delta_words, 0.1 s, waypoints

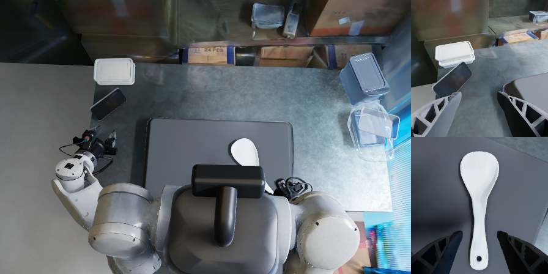R 246 1240 196, -29 82 49, 86 0 51, 48. L -330 1173 384, 22 58 78, 96 0 -28, 48. Camera 1361, 1 96 30, 100 -1 0

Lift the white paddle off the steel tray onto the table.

R left 1 down 1 away 1 tipaway 0 open 1 L down 1 tipaway 0 open 1
